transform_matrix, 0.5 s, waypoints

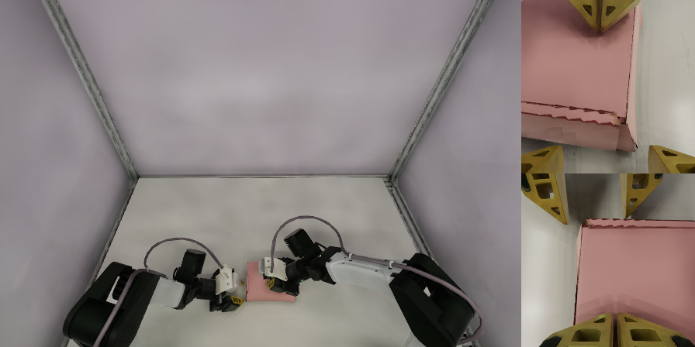R 250 2 53, 1 66 -75, 100 0 1, 0. L 235 94 28, 9 -86 -50, -99 -11 2, 45. Camera -73 42 861, 70 -2 -71, -1 -100 1
right matrix: -0.007 1.000 0.008 0.250 0.754 0.000 0.657 0.002 0.657 0.011 -0.754 0.053; gripper: 0.000
left matrix: 0.070 -0.994 0.086 0.235 -0.492 -0.110 -0.864 0.094 0.868 0.018 -0.497 0.028; gripper: 0.045

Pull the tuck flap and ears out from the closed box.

right matrix: 0.035 0.999 -0.032 0.239 0.808 -0.010 0.589 -0.013 0.588 -0.046 -0.808 0.030
left matrix: 0.082 -0.991 0.109 0.249 -0.498 -0.136 -0.857 0.096 0.863 0.016 -0.504 0.021
